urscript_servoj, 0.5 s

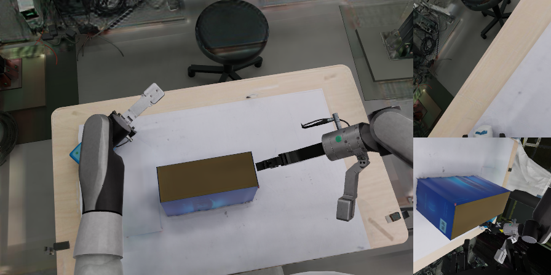R joints 74 71 -85 -104 -43 -54 6, 375 -121 271, 6 76 -64, -21 64 74, 56. L joints -42 7 18 -46 48 35 -46, 628 227 50, 50 -1 -86, -70 -59 -40, 49. Camera 163 55 1057, 35 -6 -93, -16 -99 0
servoj([1.2904, 1.2383, -1.4819, -1.8152, -0.7524, -0.9355, 0.1071]) # right
rq_move(47) # right
servoj([-0.7310, 0.1170, 0.3063, -0.8061, 0.8394, 0.6148, -0.8016]) # left
rq_move(75) # left

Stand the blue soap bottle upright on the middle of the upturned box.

servoj([-0.8174, 0.0687, 0.2859, -0.5864, 0.8139, 0.5379, -0.6884]) # left
rq_move(231) # left
